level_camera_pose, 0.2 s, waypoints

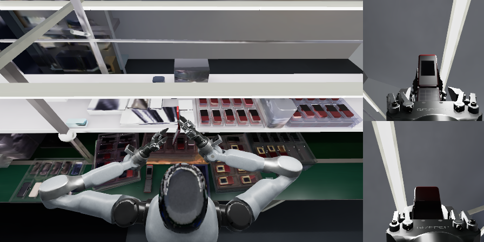R -8 585 493, -64 -73 24, 0 32 95, 53. L -71 665 466, 70 -68 22, 0 -32 -95, 73. Camera 1282, 0 77 63, 100 0 0
R498646373436427524500532595053 L482666367570432522500468405073

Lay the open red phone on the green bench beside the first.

R496648373433430524501531595036 L482668367572433520499470405073
